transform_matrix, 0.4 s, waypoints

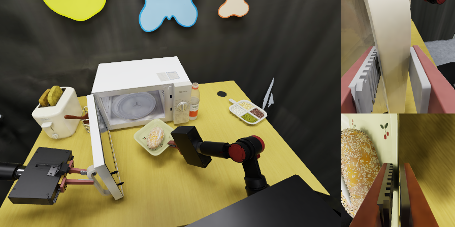R 468 -161 99, 71 36 -61, -54 -28 -79, 4. L 392 125 175, -27 -90 -33, -96 29 0, 20. Base. Head -20 43. Camera 102 -22 638, 68 -25 -69, -36 -93 -1
right matrix: 0.454 -0.540 0.709 0.468 -0.891 -0.277 0.359 -0.161 0.002 -0.795 -0.607 0.099; gripper: 0.004
left matrix: -0.095 -0.957 -0.275 0.392 -0.312 0.290 -0.905 0.125 0.945 0.000 -0.326 0.175; gripper: 0.020
base: 0.000 0.000 0.000
head: -0.351 0.748

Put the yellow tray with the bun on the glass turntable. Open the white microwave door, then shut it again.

right matrix: 0.423 -0.547 0.722 0.485 -0.906 -0.261 0.333 -0.150 0.006 -0.795 -0.606 0.097; gripper: 0.000
left matrix: -0.094 -0.957 -0.274 0.392 -0.311 0.289 -0.905 0.125 0.946 0.000 -0.325 0.175; gripper: 0.000
head: -0.349 0.748
